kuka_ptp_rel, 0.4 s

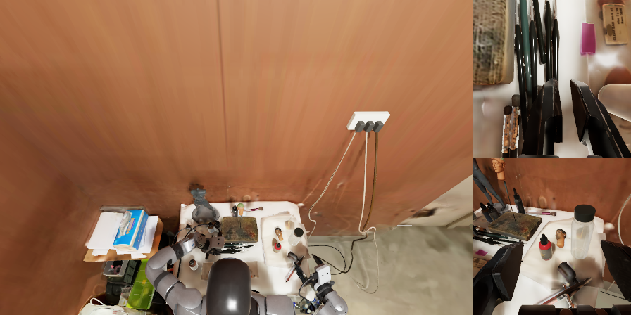R joints 15 -15 -70 -38 23 47 79, 171 -281 184, 90 37 -25, 37 -93 -6, 80. L joints -70 67 -85 -5 -44 19 -41, 244 77 33, -6 -58 -81, -100 -1 8, 13. Camera -54 -10 1087, 65 1 -76, 1 -100 0

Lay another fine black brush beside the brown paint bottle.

L: PTP_REL {A1 0.87, A2 -0.72, A3 -0.27, A4 1.17, A5 0.56, A6 -0.97, A7 0.32}
L: GRIP(11.4)
